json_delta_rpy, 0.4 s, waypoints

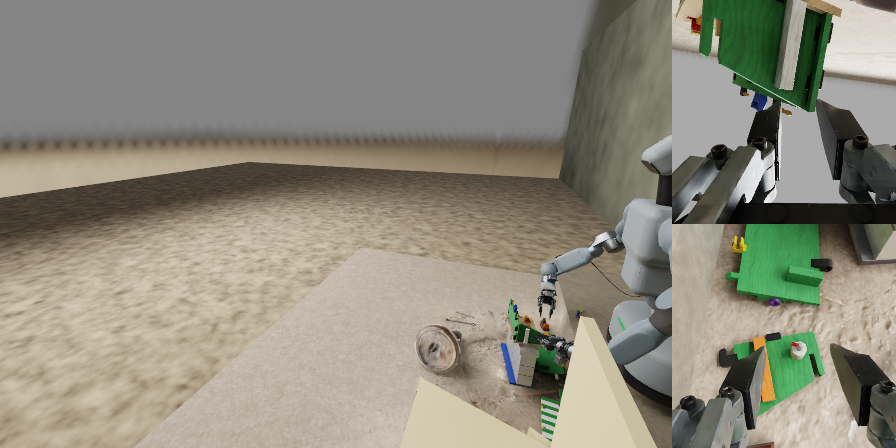R 299 -309 132, 1 67 -75, 99 8 9, 45. L 393 239 304, 60 -76 -25, 74 65 -17, 23. Camera 602 1836 1219, 44 -86 -28, -89 -45 0

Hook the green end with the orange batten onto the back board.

{"right": {"position": {"x": -21.9, "y": -22.1, "z": -57.1}, "rotation": {"roll": -11.6, "pitch": 4.2, "yaw": 8.6}}, "left": {"position": {"x": -16.6, "y": 3.1, "z": 7.6}, "rotation": {"roll": -11.0, "pitch": 10.1, "yaw": 19.8}}}
